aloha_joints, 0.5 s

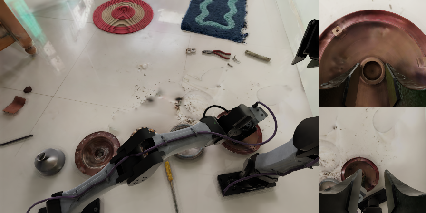R joints -33 87 111 -79 0 0, 265 -481 320, 47 -30 -83, -54 -84 -1, 38. L joints -74 154 132 -14 -1 0, 184 -349 36, 23 -78 -58, -96 -28 0, 42. Camera -58 17 704, 52 -9 -85, -17 -99 0
[-1.299, 2.683, 2.308, -0.244, -0.009, -0.006, 0.49, -0.570, 1.524, 1.932, -1.386, -0.004, 0.001, 0.44]

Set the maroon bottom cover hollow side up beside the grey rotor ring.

[-1.291, 2.698, 2.293, -0.164, -0.001, -0.002, 0.00, -0.570, 1.524, 1.932, -1.386, -0.004, 0.001, 0.45]
